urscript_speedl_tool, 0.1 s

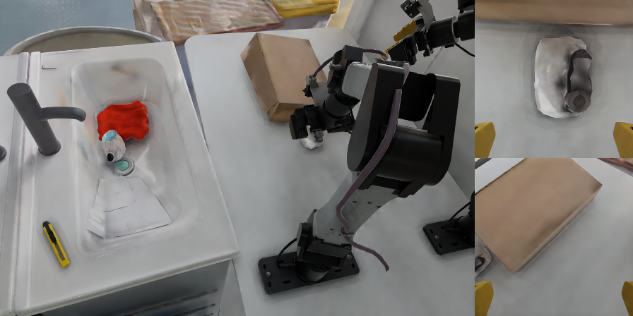R 422 456 702, -62 66 42, 57 2 82, 94. L 251 602 542, -1 95 32, 98 -6 21, 87. Camera 670, 7 80 59, 100 -9 0

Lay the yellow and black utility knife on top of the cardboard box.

speedl(in_tool([0.000, 0.000, 0.000, 0.00, 0.00, 0.00]), a=5) # right
rq_move(0) # right
speedl(in_tool([-0.036, -0.141, -0.067, 0.02, 0.01, -0.11]), a=5) # left
rq_move(16) # left
